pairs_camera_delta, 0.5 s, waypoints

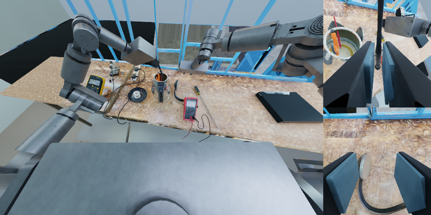R 184 -249 639, 5 -15 99, 99 13 -3, 39. L -29 -227 470, 69 5 72, 71 14 -69, 8. Base. Head 0 58. Camera 625, 0 -53 -85

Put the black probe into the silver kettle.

R: grip=+1 | L: position x=+16 y=-46 z=+33 rotation rx=+19.3 ry=-8.7 rz=+16.1 grip=-8 | base forward=+0 left=+0 turn_left=+0.0
